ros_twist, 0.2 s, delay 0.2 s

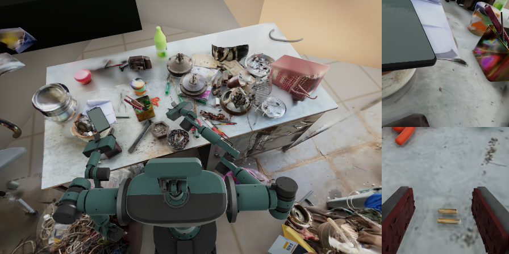R 639 63 40, 62 48 -63, 62 -79 1, 36. L 407 422 152, 93 2 -36, 13 -95 29, 86. Camera -138 -47 1189, 48 -1 -88, -2 -100 0

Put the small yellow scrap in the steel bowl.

right_twist: {linear: {x: 0.000, y: -0.001, z: -0.016}, angular: {x: 0.08, y: -0.03, z: 0.03}}
right_gripper: {position: 0.035}
left_twist: {linear: {x: 0.000, y: 0.000, z: 0.000}, angular: {x: 0.00, y: 0.00, z: 0.00}}
left_gripper: {position: 0.086}
